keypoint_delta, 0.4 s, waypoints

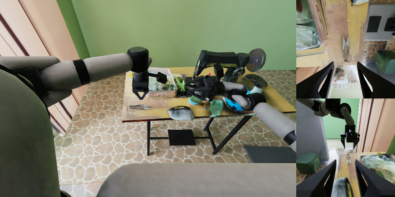R 174 366 418, -100 0 1, 1 -1 100, 45. L -29 423 443, 0 100 1, 0 1 -100, 55. Base. Camera 527, 0 72 70, 100 0 0

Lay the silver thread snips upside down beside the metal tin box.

R500500500500500496500500505 L499501499500498498498500498 B500500500
